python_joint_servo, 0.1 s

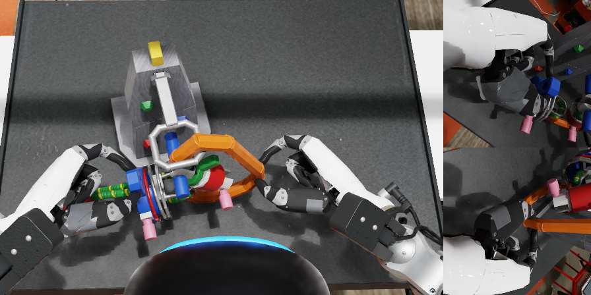R joints -24 -57 53 5 30 -18 -10, 311 -58 114, 12 93 -34, 99 -11 5, 17, tips 5 85 181, -5 119 178, -14 82 116, -32 84 115, -51 89 116. L joints 3 84 -26 -28 -42 -3 15, 276 97 167, 23 -91 -35, -97 -25 1, 25, tips -3 -77 183, -12 -121 179, -21 -81 116, -38 -83 114, -56 -87 113. Camera 2 17 861, 42 -3 -91, -1 -100 3
right.servo_j([-0.417, -1.002, 0.932, 0.093, 0.517, -0.310, -0.173])
right.gripper.move(0.017)
right.move_thumb(0.005, 0.085, 0.181)
right.move_index(-0.005, 0.119, 0.178)
right.move_middle(-0.014, 0.082, 0.116)
right.move_ring(-0.032, 0.084, 0.115)
right.move_little(-0.051, 0.089, 0.116)
left.servo_j([0.051, 1.459, -0.452, -0.488, -0.742, -0.057, 0.261])
left.gripper.move(0.025)
left.move_thumb(-0.003, -0.077, 0.183)
left.move_index(-0.012, -0.121, 0.179)
left.move_middle(-0.021, -0.081, 0.116)
left.move_ring(-0.038, -0.083, 0.114)
left.move_little(-0.056, -0.087, 0.113)

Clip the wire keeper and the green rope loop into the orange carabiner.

right.gripper.move(0.000)
left.servo_j([0.010, 1.429, -0.472, -0.528, -0.731, -0.005, 0.278])
left.gripper.move(0.000)
left.move_index(-0.012, -0.120, 0.178)
